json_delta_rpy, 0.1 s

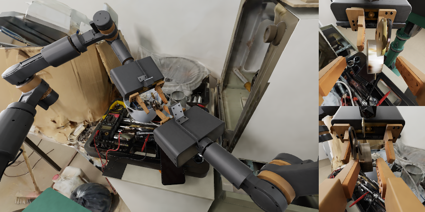R 419 154 208, 53 85 -8, 85 -53 0, 18. L 438 185 207, -46 -73 -50, -85 52 1, 58. Base. Head 24 44. Camera 140 23 506, 66 34 -67, 39 -92 -7

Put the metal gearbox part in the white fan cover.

{"right": {"position": {"x": 0.2, "y": -0.6, "z": -3.6}, "rotation": {"roll": 0.4, "pitch": -0.1, "yaw": -0.2}, "grip": 0.17}, "left": {"position": {"x": -1.1, "y": -1.1, "z": -0.8}, "rotation": {"roll": -0.1, "pitch": 0.1, "yaw": -0.2}, "grip": 0.79}}
